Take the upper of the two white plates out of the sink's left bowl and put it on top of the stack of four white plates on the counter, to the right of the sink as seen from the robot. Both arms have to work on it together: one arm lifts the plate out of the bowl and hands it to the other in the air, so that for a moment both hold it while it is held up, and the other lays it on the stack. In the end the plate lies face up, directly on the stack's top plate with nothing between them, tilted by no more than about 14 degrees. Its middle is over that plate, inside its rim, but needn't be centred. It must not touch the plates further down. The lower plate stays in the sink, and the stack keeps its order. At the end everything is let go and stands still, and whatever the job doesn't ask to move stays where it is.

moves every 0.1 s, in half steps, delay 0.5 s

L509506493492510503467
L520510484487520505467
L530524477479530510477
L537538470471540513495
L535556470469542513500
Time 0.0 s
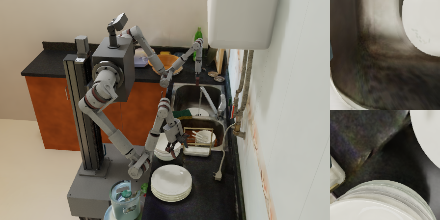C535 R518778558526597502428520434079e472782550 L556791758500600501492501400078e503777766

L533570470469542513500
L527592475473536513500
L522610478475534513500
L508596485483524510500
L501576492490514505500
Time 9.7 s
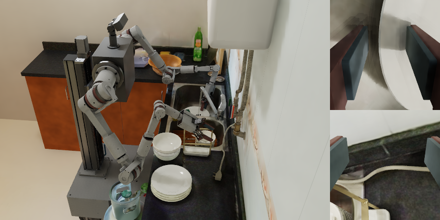C535 R558753565582557503482531407052e461785539 L569839745472590467441456432027e505774775

L500496502
L500492500
L500488500
L500484500
L500476498502500502490
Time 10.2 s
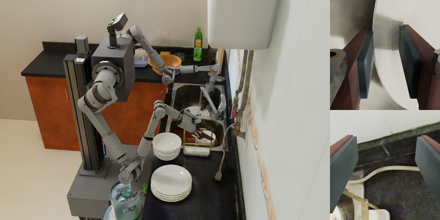C535 R558753565582557503482531407045e461785539 L568838745472590467440457433018e505775774

L500470498
Re497496488 L502466498500500498485
Re497496486 L500464498500502498487
L498460498500502500488
L498456498500502500489
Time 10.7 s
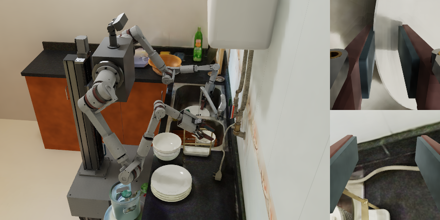C535 R558753565582557503482531407045e461785539 L568836745471590467441457432017e505775774

L498456500500502498490
L498454500502502498491
L496454500502504498492
L494452501502506498493
L492452503504508498494
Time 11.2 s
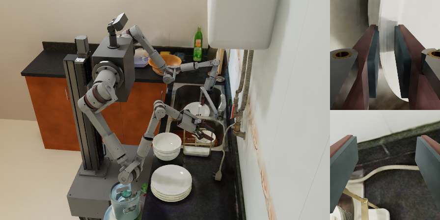C535 R558753565582557503482531407045e460784537 L567826745471590469440457432010e506773774

L490452503504508496495
L486450503503512494500
L484448504505518491500
Re497496488 L484450502505524489498
Re497496488 L486454499503530490498
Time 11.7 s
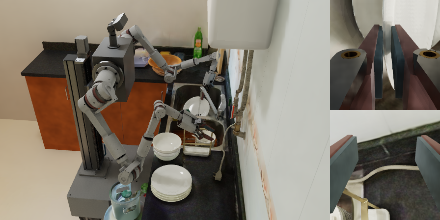C535 R558753565582557503482531407045e460784537 L566813745471591471437459434005e508771773

L484454498503534490498
L484454498503538488498
L483452496501544486498
L479450496499548486498
R503498506501492492500 L481452496496548484498
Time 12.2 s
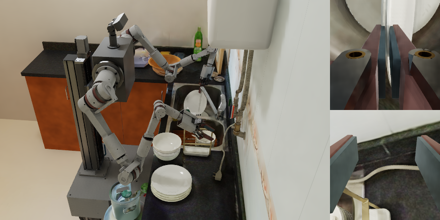C535 R558753565582557503482531407045e460784536 L561800746473594480424466445003e510769773

R505498510501486486500 L483454494494548485498
R503498512502484484500 L481452490493548487498
R504492518504480481500 L478450486491548487498
R499488530504470479500 L477446476487548487498
R496482543503462475500 L477442468483546488498
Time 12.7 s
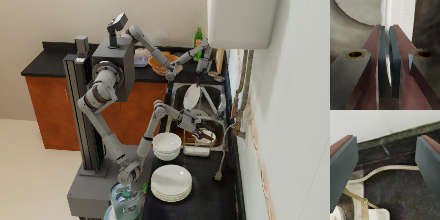C535 R558753566583556505484532406045e459784535 L556787745479597490404477481003e513766775

R488480556504460479500 L473432451475542493498
R483478566502458484500 L469424433470538497498
R478472577501454486500 L469424417470518501498
R473472587501452492500 L470426407472502505498
R470470592499454494500 L473430402483488506498e521470435
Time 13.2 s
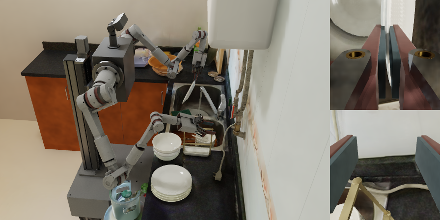C535 R559748574589537527514534407046e443789532 L550773740486598488405490530003e516762775

R464468594498452496500 L475432402493476507498e520464442
R456472593496452498500 L474434404499470506498
R451474590496452498500 L473434400501462506498
R443480589496452500500 L475434400505458506498e520446444
R439482587496452502500 L475434400507456507498e524436457
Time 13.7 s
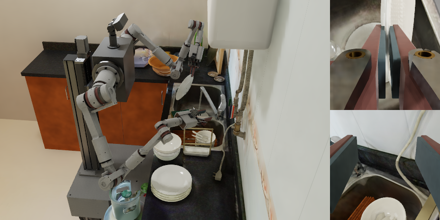C535 R553741595573525564557530423046e441788529 L541754720482593467412500547003e521756759

R446486574496458504500 L479446420507462507498
R454490559496466504500 L483454431505468506498
R462494542498476502500 L486466447505474506498e515454486
R471496531498482502500 L488474459503480506498e517458508
R480500522498488502500 L496484478502486502498
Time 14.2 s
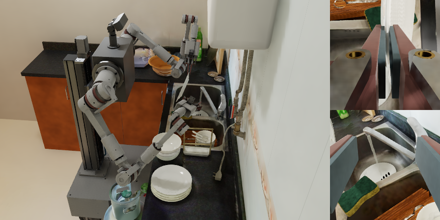C535 R538735620536528589586527457046e459782532 L535736693489592462401493511003e526745742

R488498515500492500500 L498490484502492500498
R493500507 L499494492e507486513
Le508492517
L502500504
hold
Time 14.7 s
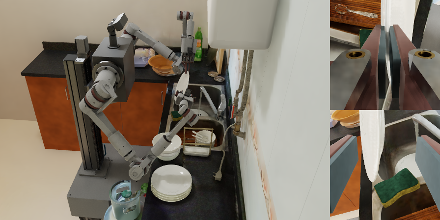C535 R528733633511532594593529479046e471779538 L531726678493593464402487484003e530733735

hold
R501506508500500502492
R504510518500498502492
R503514528500498502490
R504516534500498504495
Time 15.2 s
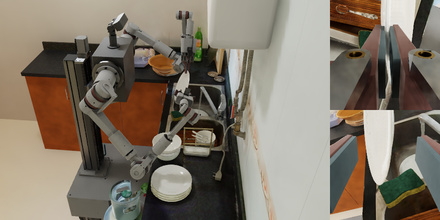C535 R526733634508532594594529482046e472779540 L531725676494593464403487481003e531730736

R502516536500498502492
R502516536500498502494
R501512532500498502492
R503508526500500500495
R500506518500500500492
R499504512500500500495
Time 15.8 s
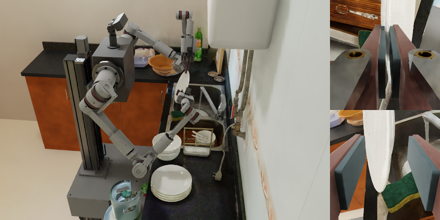C535 R527736640506532595594531484033e473780543 L531725676494593464403487481003e531730736

R501502506500500500479
R500502502500500500482
R500500502500500500493
hold
hold
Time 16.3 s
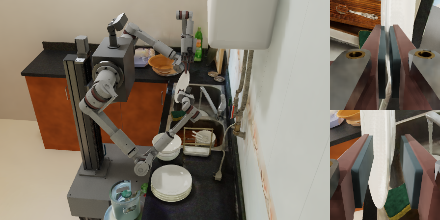C535 R528739647505532595593532484020e473781548 L531725676494593464403487481003e531730736

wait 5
L500500500500500500534
L500500500500500500534
L500500500500498502525
L500500500500500502507
hold
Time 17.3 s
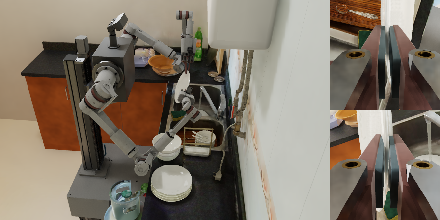C535 R529740648506532595593533483004e473781548 L531725676494593464403486480003e531730736

hold
hold
R497498490502502504498 L501490506
R494496481503504506498 L501478510
R490494465503510512498 L501464512500500500540
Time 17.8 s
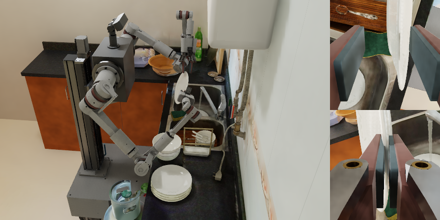C535 R528741648505532594594532484003e473781548 L531725676494593464403486481035e531730736

R487492451506514515498 L502456516500500500540e517454524
R481490432508518521498 L504452518500500498530e517450530
R477486418509522527498 L506452521500498498512
R473486402509524529498 L504460516
R470486389511526531498 L503468512
R471488382512528533498 L503478508
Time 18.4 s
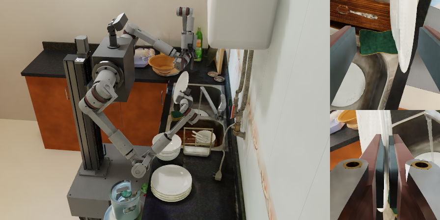C535 R526739642508530595590539480003e469783545 L531719678494593464403486481057e532725736

R471490380510528533498e426500452 L501486506
R471492378509526531498e429496455 L500492504
R471490380509524529498
R473494380509524527498
R473498378509524527498
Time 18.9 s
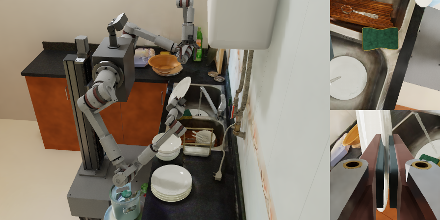C535 R519734617522524595569564468003e452785532 L532709682495593463403487481077e535715740

R473502378507522527498
R473502378507520523498e449482471
R473504378506518521498e460484480 Le503496510
R477502380508518519498 Le503496510
R477512380506516519498
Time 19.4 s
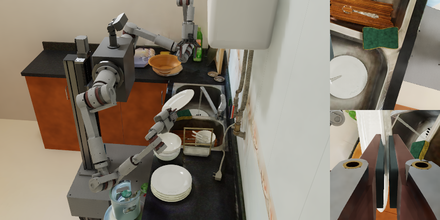C535 R510732585536524590539584462003e432783519 L532707682495593463403487481077e535714740

R475522380506516519498
R478538386506516519498
R478554392506514519498e474494497
R482574407506514517498e477508512
R486586421507514513498
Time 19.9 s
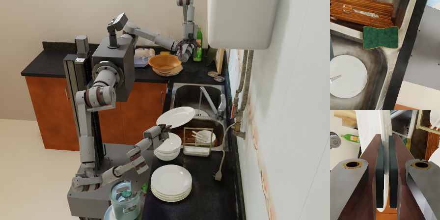C535 R503733552546527584512592463003e417777511 L532707683495593463403487481077e535713741

R486604445505510513498
R492614463503508512498
R496602480505506508498
R497588492505504506498e496526535
R498570500e501524530
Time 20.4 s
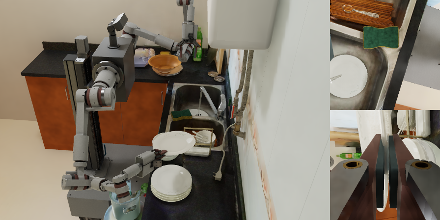C535 R498748523553532579491594468003e408775509 L532707683495593463403487481077e535713741

R500552504
R500536502
R500524502
R500512502
hold
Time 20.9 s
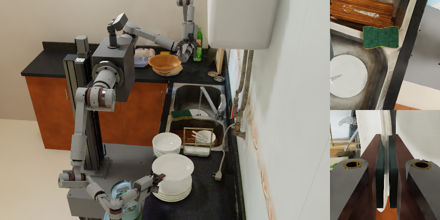C535 R496775516555533577481594472003e402779516 L532707683495593463403487481077e535713741

hold
hold
R498510500
R498518500498502500498
R500526500
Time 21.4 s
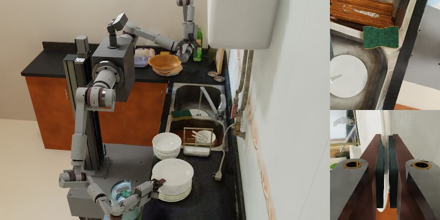C535 R496782516555533577481594473003e401782519 L532707683495593463403487481077e535713741

R498532500
R498528500
R498522502
R498516502
R498512500
R500510500
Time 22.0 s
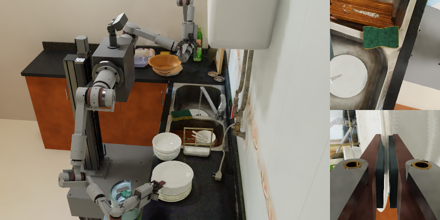C535 R496786516555534576481594472003e400782520 L532707683495593463403487481077e535713741

R500508500
hold
hold
hold
hold
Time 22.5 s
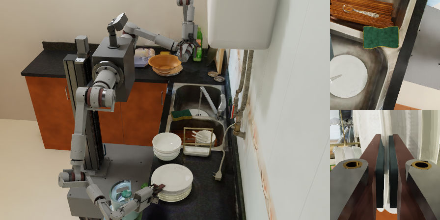C535 R496791516555534576481594472003e399783521 L532707683495593463403487481077e535713741

R500494500500500502514
R500490500500500502510
R495492494500500500507
R493494491
R491492487
R488492483
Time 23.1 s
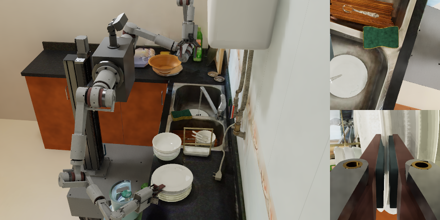C535 R496791516556533576481594473004e399783521 L532707683495593463403487481077e535713741

R486492479
R481490476
R479482470
R476478466
R474464463500500500518
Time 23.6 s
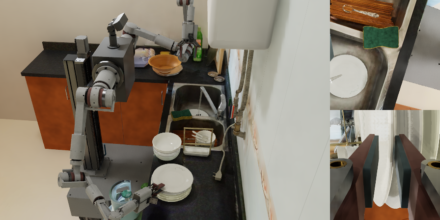C535 R494789514555534576481594472013e399782520 L532707683495593463403487481077e535713741

R471452459500500500518
R474440463500502500540
R478432468500502502540
R484440478498500502537e512480477
R488448483498500500518e516486482
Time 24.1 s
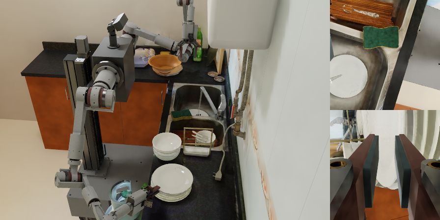C535 R489784506555533576481594472016e398778515 L532707683495593463403487481077e535713741

R495464488500500498507
R497480494
R500490498
hold
hold
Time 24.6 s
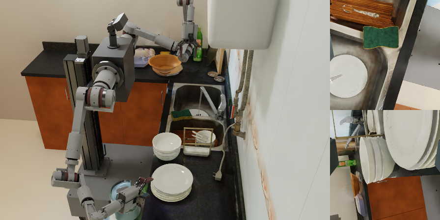C535 R482769498555534576480594472074e398771507 L532707683495593463403487481077e535713741

hold
hold
hold
hold
hold
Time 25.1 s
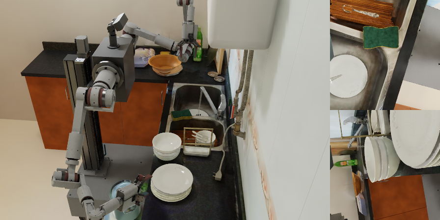C535 R482765497556534576481594472078e399770506 L532707683495593463403487481077e535713741

hold
hold
hold
hold
hold
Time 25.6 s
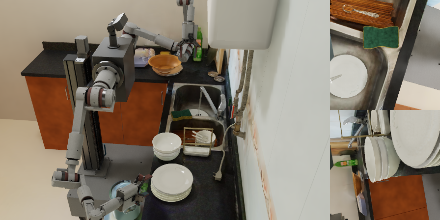C535 R482765497556534576481594472078e399770506 L532707683495593463403487481077e535713741

hold
hold
hold
hold
hold
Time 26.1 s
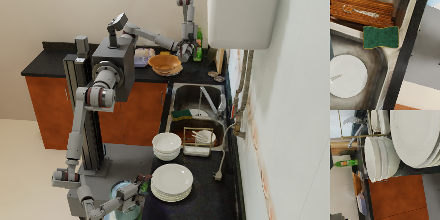C535 R482765497556534576481594472078e399770506 L532707683495593463403487481077e535713741

done
